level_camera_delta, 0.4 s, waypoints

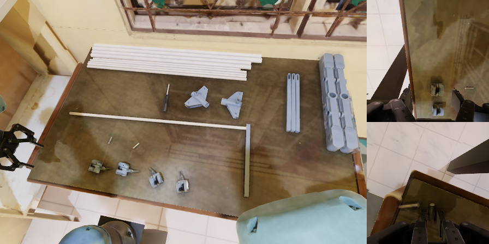R 438 796 29, 0 100 0, -98 0 -19, 18. L -545 640 220, 42 91 -8, 21 -1 98, 65. Camera 811, -8 89 45, 100 9 0

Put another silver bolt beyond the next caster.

R500500500500500500482 L500500500500500500501
